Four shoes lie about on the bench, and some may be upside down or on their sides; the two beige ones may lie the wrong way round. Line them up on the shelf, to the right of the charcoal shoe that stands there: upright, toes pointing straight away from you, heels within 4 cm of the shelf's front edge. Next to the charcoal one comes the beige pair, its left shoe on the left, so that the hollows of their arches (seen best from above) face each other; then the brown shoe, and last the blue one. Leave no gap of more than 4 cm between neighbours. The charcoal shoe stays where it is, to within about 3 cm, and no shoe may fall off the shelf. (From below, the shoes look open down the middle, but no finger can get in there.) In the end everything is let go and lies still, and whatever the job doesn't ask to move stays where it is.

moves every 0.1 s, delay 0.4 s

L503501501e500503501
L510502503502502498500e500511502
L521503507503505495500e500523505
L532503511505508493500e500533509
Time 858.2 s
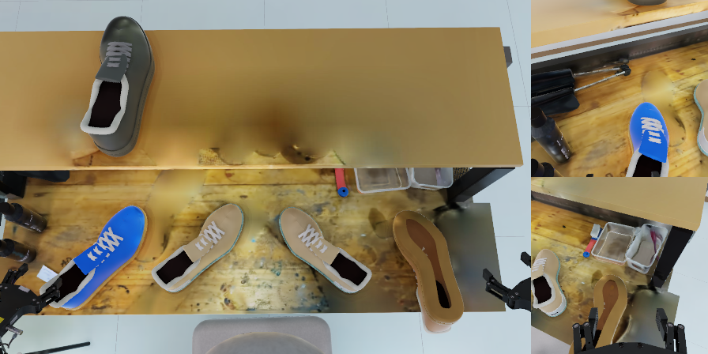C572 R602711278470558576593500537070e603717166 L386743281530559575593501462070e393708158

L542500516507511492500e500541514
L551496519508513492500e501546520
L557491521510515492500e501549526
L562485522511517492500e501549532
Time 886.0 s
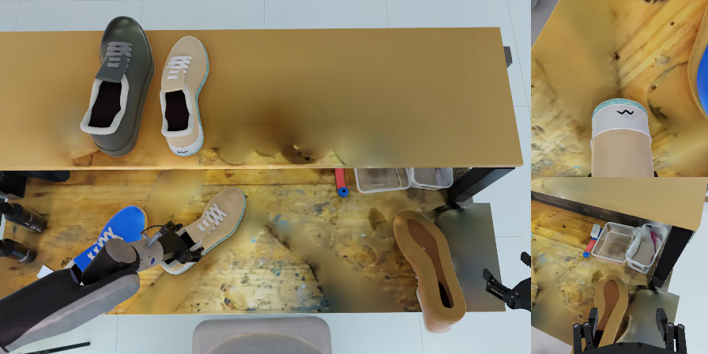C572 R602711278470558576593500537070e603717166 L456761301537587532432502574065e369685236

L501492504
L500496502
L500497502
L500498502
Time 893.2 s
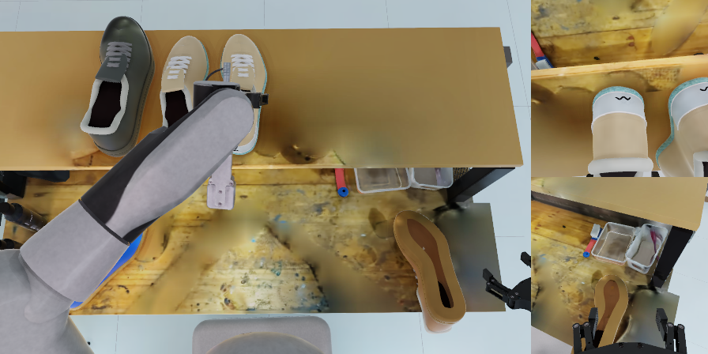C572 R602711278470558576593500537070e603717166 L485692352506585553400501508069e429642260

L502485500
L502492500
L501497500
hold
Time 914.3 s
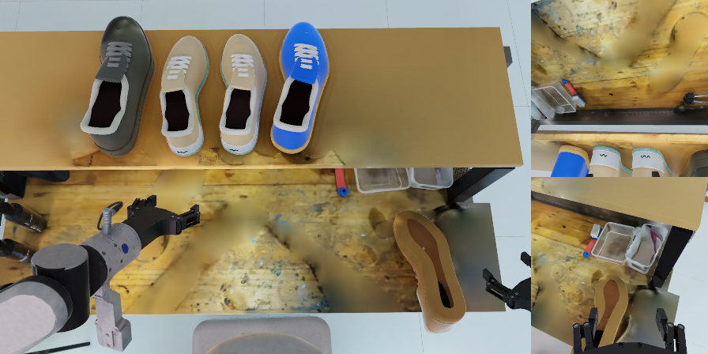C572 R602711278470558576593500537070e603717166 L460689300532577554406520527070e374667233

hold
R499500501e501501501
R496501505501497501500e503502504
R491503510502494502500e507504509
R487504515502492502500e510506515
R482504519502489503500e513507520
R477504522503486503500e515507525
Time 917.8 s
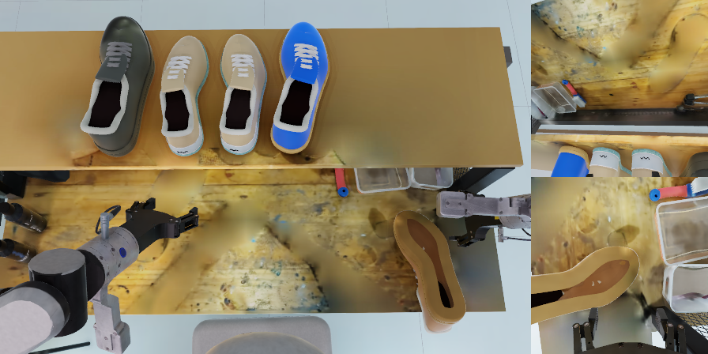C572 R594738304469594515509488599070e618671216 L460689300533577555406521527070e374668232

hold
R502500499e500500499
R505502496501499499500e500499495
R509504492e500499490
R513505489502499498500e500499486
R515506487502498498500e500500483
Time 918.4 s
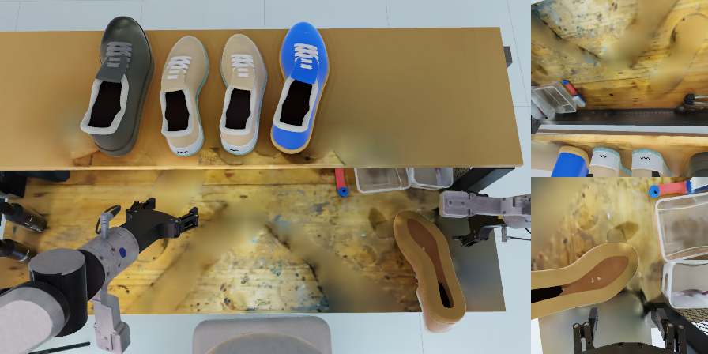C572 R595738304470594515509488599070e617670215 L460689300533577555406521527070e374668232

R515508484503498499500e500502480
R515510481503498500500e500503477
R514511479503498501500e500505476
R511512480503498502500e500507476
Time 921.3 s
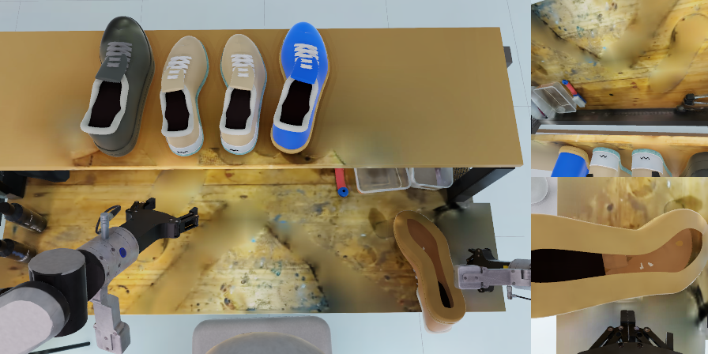C572 R603764283463591520500478598000e618679195 L460689300533577555406521527070e374668232

R490496498
R488493498
R486492498
R487493498
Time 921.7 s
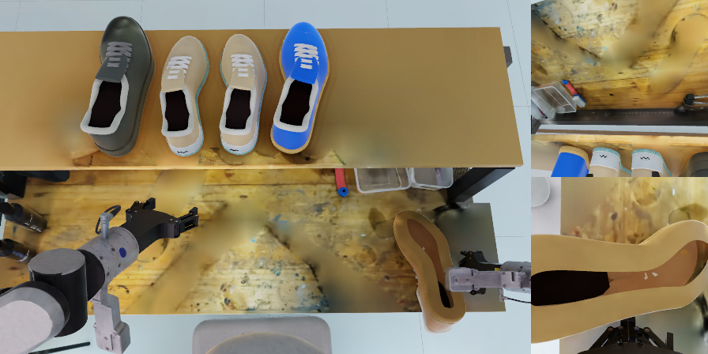C572 R599765281463591519499479598000e618678195 L460689300533577555406521527070e374668232

R487493498
R487494497
R487494497e499504493
R488494498e500506493
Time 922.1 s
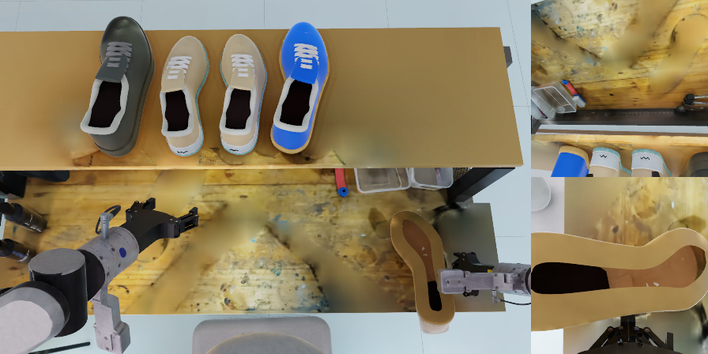C572 R594763280463591519500479598000e617677193 L460689300533577555406521527070e374668232

R492496500
R493498499
R492499498
R490499498
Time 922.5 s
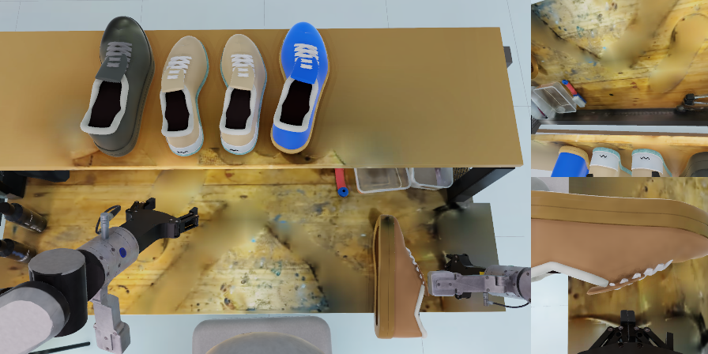C572 R589761279463591519500479598000e616677191 L460689300533577555406521527070e374668232

R491498499
R492498499
R493498499
R494498499e501506496
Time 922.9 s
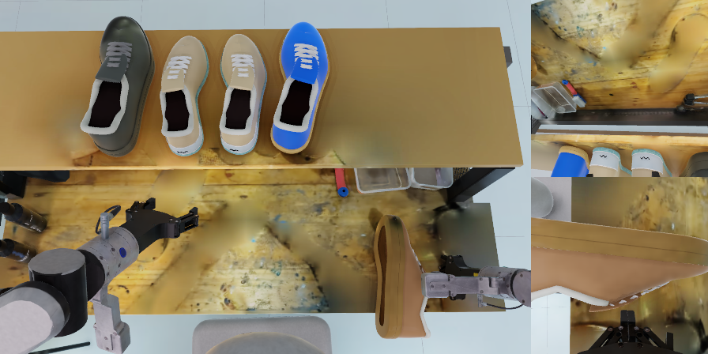C572 R587760279463591519499479598000e616678190 L460689300533577555406521527070e374668232

R501494501e501507496
R506491503
R510490504
R509491504
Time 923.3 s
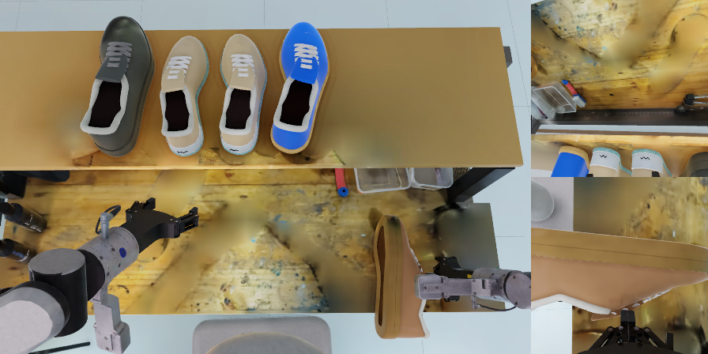C572 R584760278463591519500479598000e616678190 L460689300533577555406521527070e374668232

R505495503
R501498501
hold
hold
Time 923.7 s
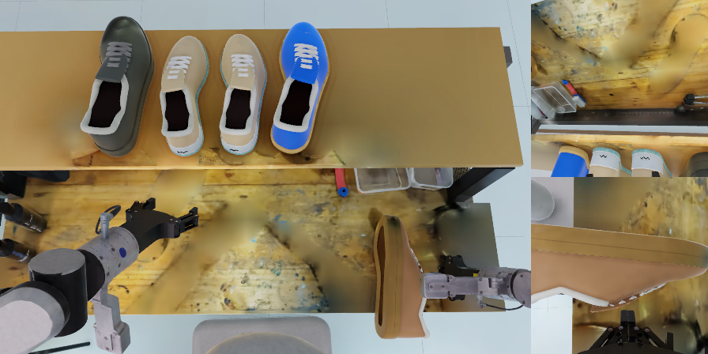C572 R586757278463591519499479598000e616679189 L460689300533577555406521527070e374668232

R504499497499504506500
R509499494498508511500
R512501494498508508500
R511500494498507509500
R510499493498508512500
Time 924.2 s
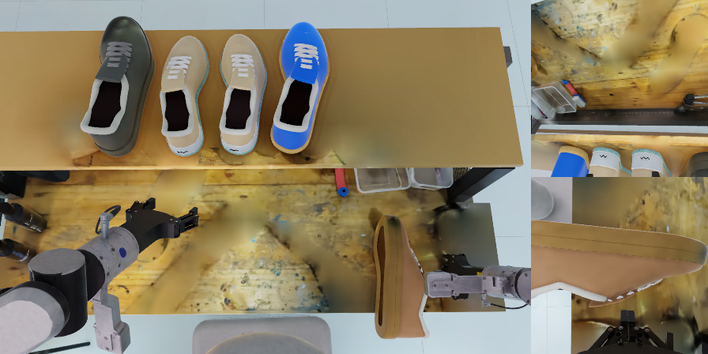C572 R587756279462590519500479598000e616679188 L460689300533577555406521527070e374668232

R511501494498508508500
R505507497499504503500
R500512500
R499515500
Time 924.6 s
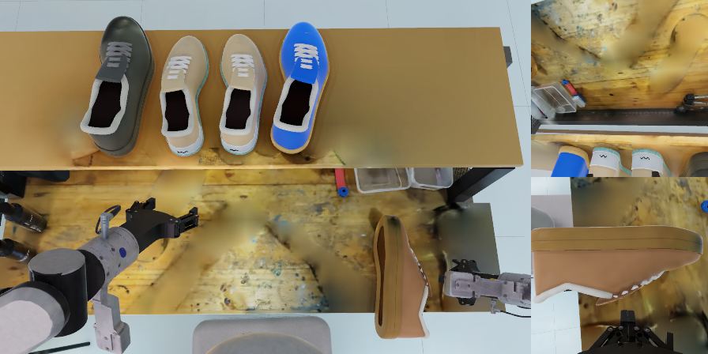C572 R591756276449583522515483597000e615678186 L460689300533577555406521527070e374668232

R499516499
R499511499
R499511500
R499514500
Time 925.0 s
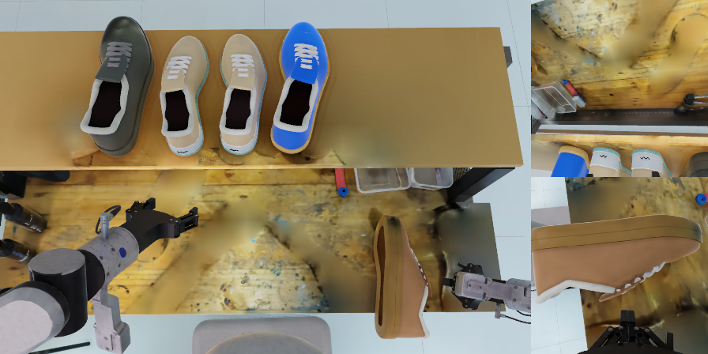C572 R592759275447582524519484597000e615678186 L460689300533577555406521527070e374668232

R499516499
R499516499
R499511500
R494507500
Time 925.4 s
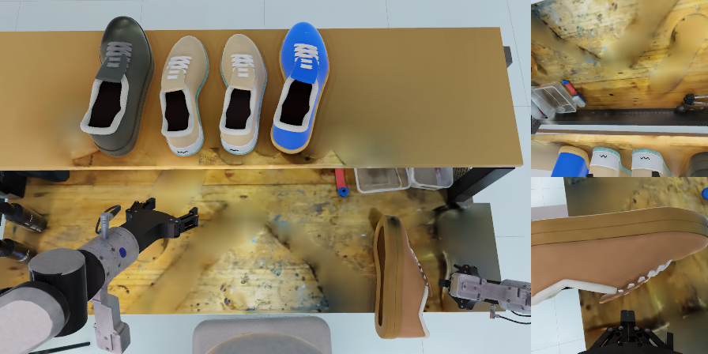C572 R591764275447582524519484597000e616679187 L460689300533577555406521527070e374668232

R489505501
R485505499
R487504499
R491503499
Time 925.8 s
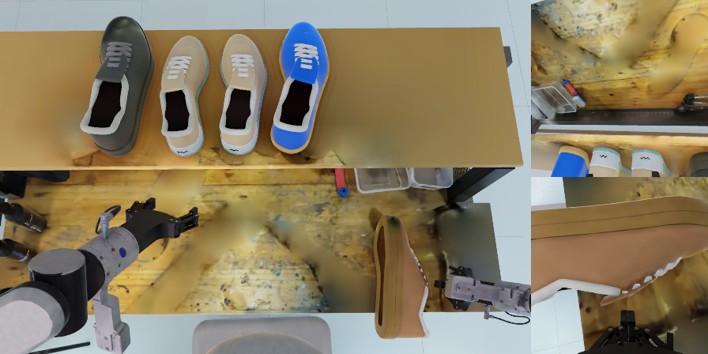C572 R591768275447582524519484597000e616680189 L460689300533577555406521527070e374668232

R492501500
R492500500e501506498
R492500500e501507498
R492499501
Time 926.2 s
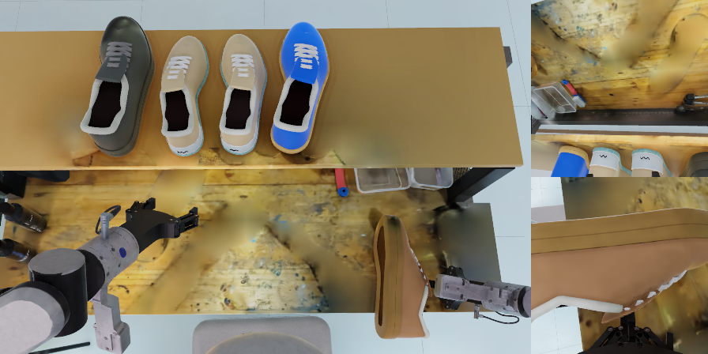C572 R586769275447582524519484597000e617680189 L460689300533577555406521527070e374668232

R491499501
R489494500
R488490500
R488487501
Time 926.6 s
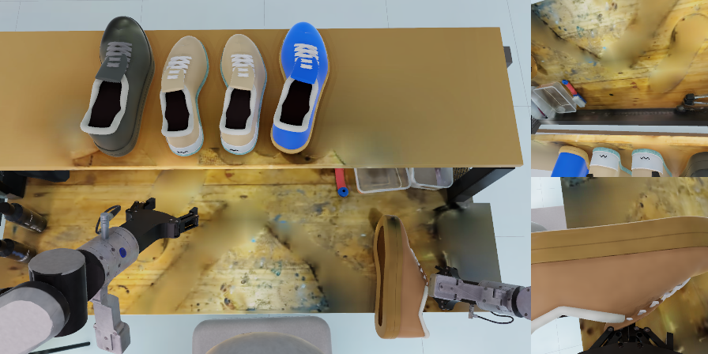C572 R584770275448582524520484597000e617681188 L460689300533577555406521527070e374668232

R488488500
R490489500
R489490500
R488490501e500506497
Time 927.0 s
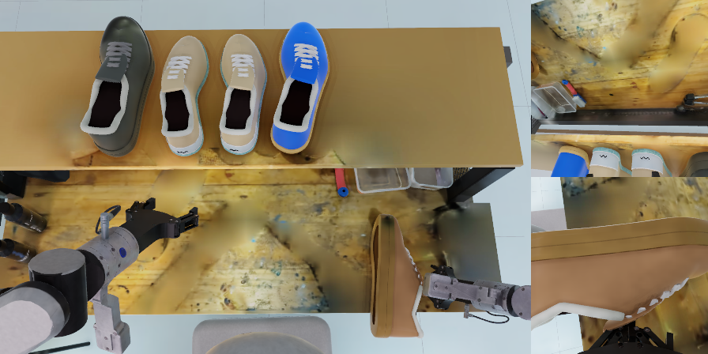C572 R581767275448582524520485597000e616681187 L460689300533577555406521527070e374668232

R487489501e501507497
R486488501
R487490500
R486492500
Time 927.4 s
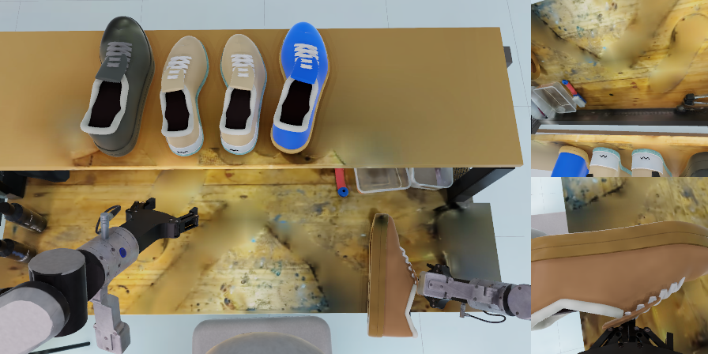C572 R577763276448582524520485597000e616681186 L460689300533577555406521527070e374668232

R485493500
R484493500
R483494499
R484495499
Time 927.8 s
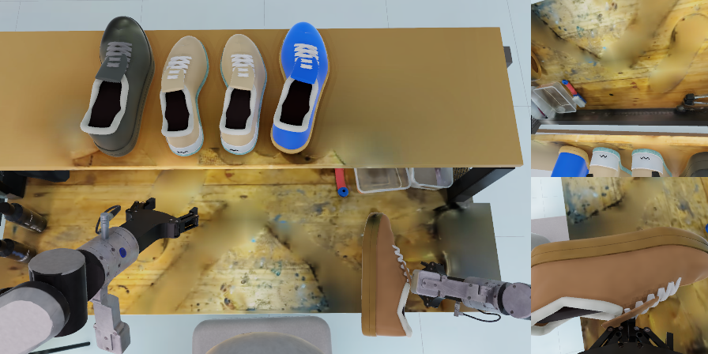C572 R573759276448582524520484597000e616683185 L460689300533577555406521527070e374668232

R484497499e503508503
R485498499e504509504
R486499499
R487500498
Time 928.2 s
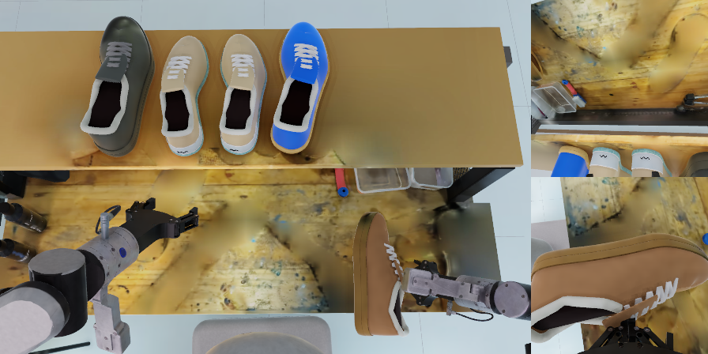C572 R568756277448582524520484597000e616683185 L460689300533577555406521527070e374668232

R488501498
R490501498
R491502497
R492502497
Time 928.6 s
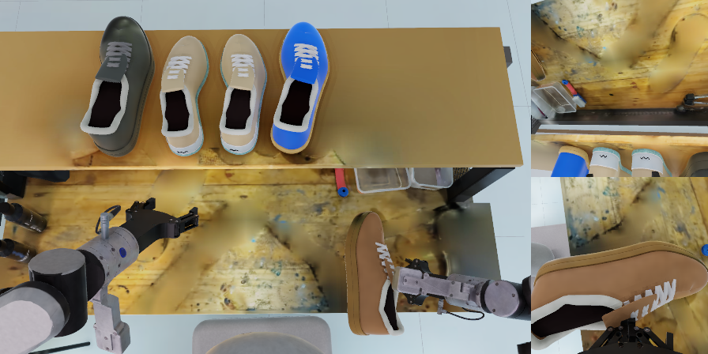C572 R563754277447581525520483597000e617685185 L460689300533577555406521527070e374668232

R492502497
R496496497498499499540e502507502
R499491497498499499540e501507500
R500487499500499500540
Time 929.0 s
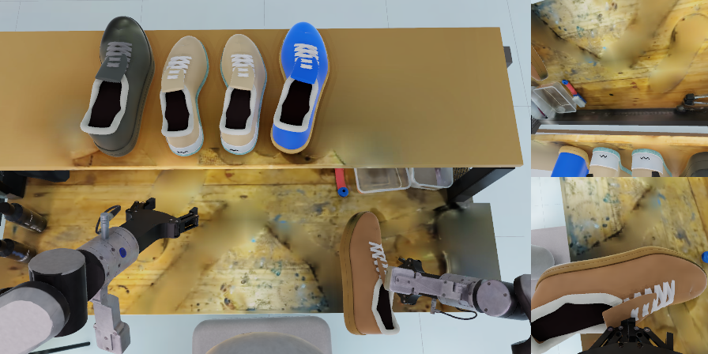C572 R560754278447581525520483597000e617686186 L460689300533577555406521527070e374668232

R501488501501500501540
R502494501500501500529
R502498501500501500517
R500500501500500500505
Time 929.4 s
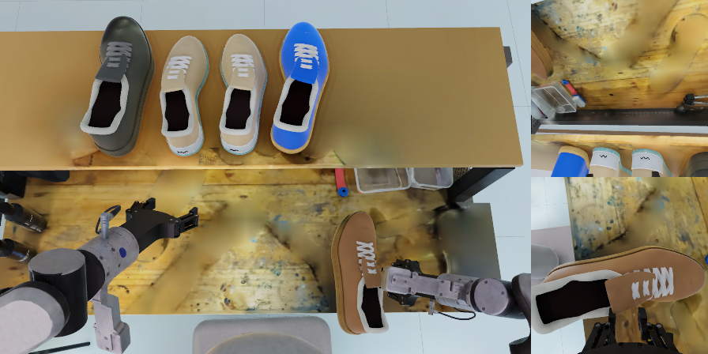C572 R559751276448582523518485597040e617688187 L460689300533577555406521527070e374668232

R500500500
hold
hold
R500499502e501501501
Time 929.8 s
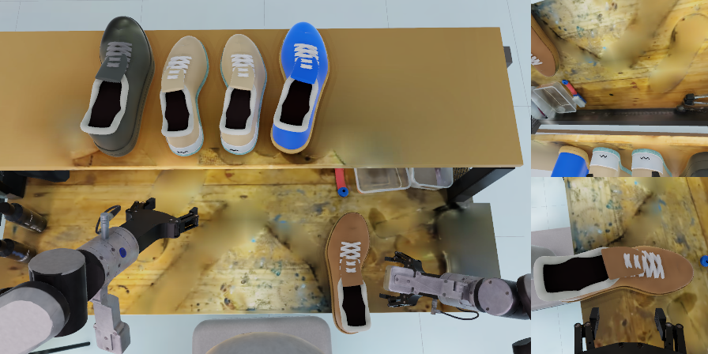C572 R559749277448582523519485597068e617688186 L460689300533577555406521527070e374668232

R499496507502498501500e502505504
R496490514505496503500e504511508
R493485520508494504500e506515511
R491480525511493505500e507518516
R490476529512491505500e508520521
R489472533514489504500e508520528
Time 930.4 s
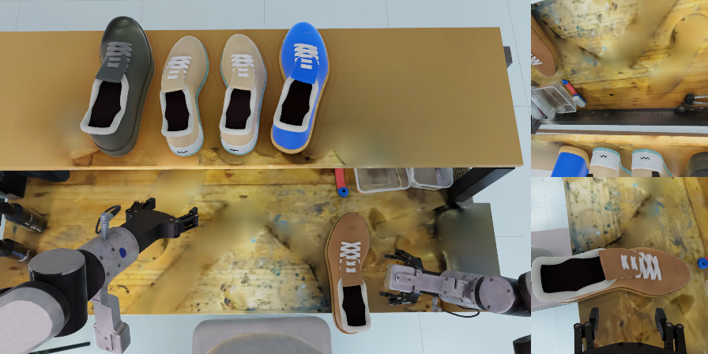C572 R558748279445580524517482597068e618690188 L460689300533577555406521527070e374668232

R487467535516488503500e507517534
R486463535516487502500e506512537
R486459536517486499500e504506542
R487456535518485497500e502499544
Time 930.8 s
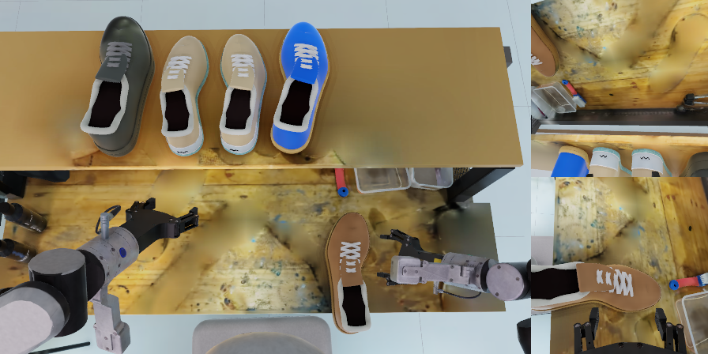C572 R555739290437572529506467594068e621696196 L460689300533577555406521527070e374668232

R487453533519485495500e499491543
R489452532518486492500e497484540
R490451529518487490500e494476537
R493448526519489488500e492469531
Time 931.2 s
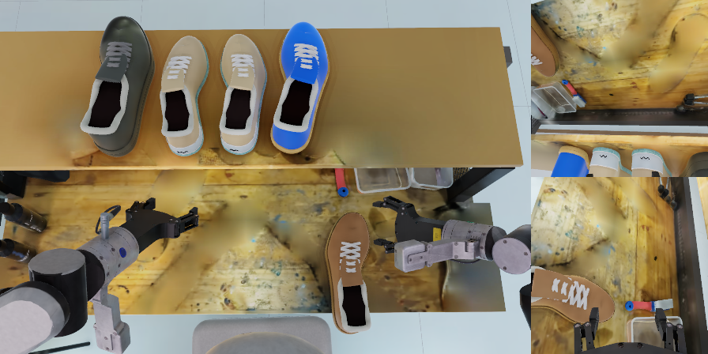C572 R550724304432566532488447584068e623699211 L460689300533577555406521527070e374668232

R497444523519491486500e491465524
R500444520518493486500e489463518
R503447517516495486500e488462512
R506450513515497486500e488463506
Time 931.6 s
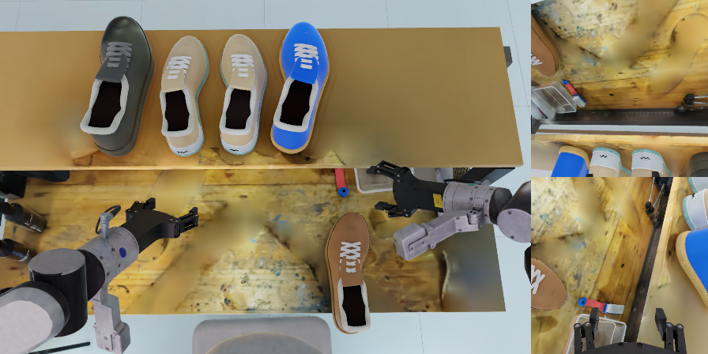C572 R547706316435567536466432565068e622691225 L460689300533577555406521527070e374668232

R506452510514498486500e488466502
R507457506512499488500e489471498
R507464504510500490500e491476496
R506474502507501493500e493483496
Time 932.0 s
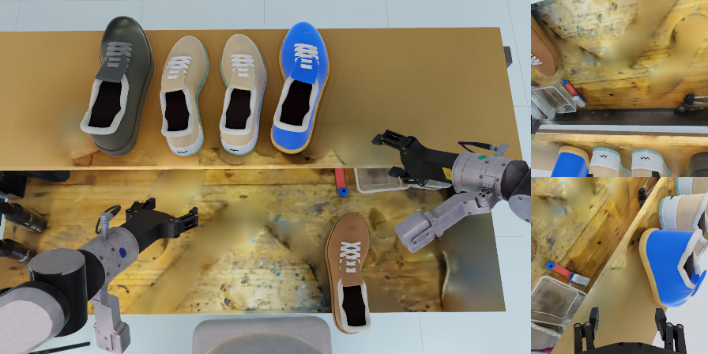C572 R549686323445570546447429546068e618678231 L460689300533577555406521527070e374668232

R503484501504501496500e496490497
R502493500e498495499
hold
hold
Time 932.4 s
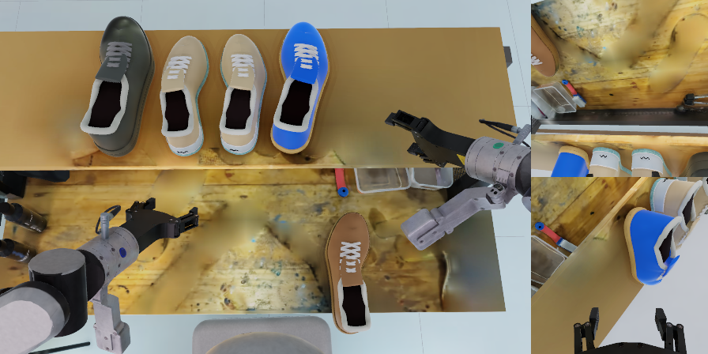C572 R551673324454570555437431537068e614669231 L460689300533577555406521527070e374668232

hold
hold
R499501502500499498500e498497502
R495502507499499496500e493490506
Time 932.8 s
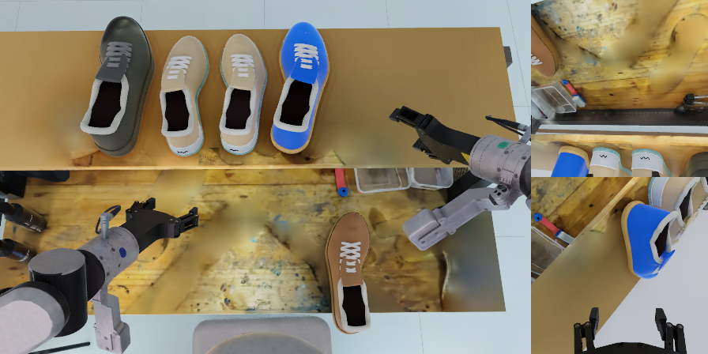C572 R552670324457570557436432536068e613666230 L460689300533577555406521527070e374668232

R489504513498499492500e485481511
R483507518498499488500e476472516
R477509522498498485500e467467519
R473510526498498483500e459465523
R469511528498498481500e450465525
R465513528499497479500e443468525
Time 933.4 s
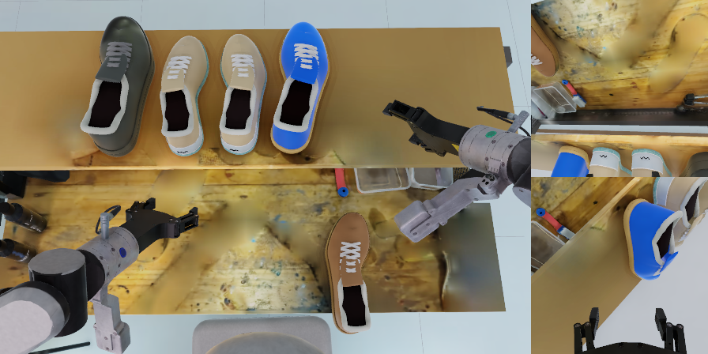C572 R549671329463575555429439536068e607660235 L460689300533577555406521527070e374668232

R462513526500496478500e438472523
R461513524501496478500e435478521
R460512521502495479500e435485517
R460511517502495480500e438491514
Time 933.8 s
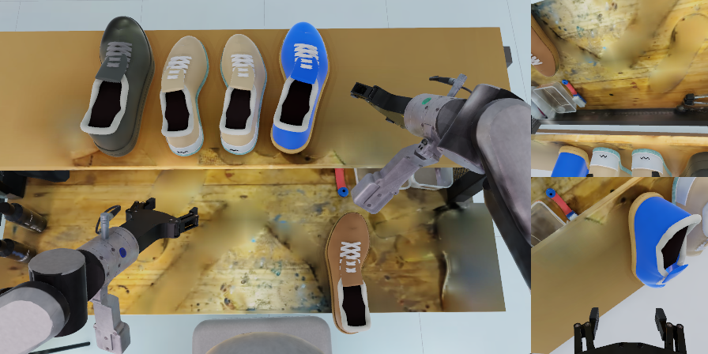C572 R537675340482584552415461534068e589647243 L460689300533577555406521527070e374668232

R463510514503495483500e444496511
R467509510503496486500e454500507
R475507507502497489500e465502505
R484505503501498493500e478502503
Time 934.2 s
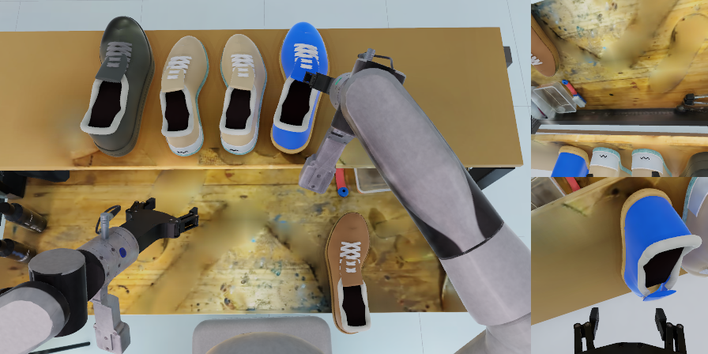C572 R524678348502585553406484529068e568640250 L460689300533577555406521527070e374668232

R494503502e492501501
hold
hold
hold
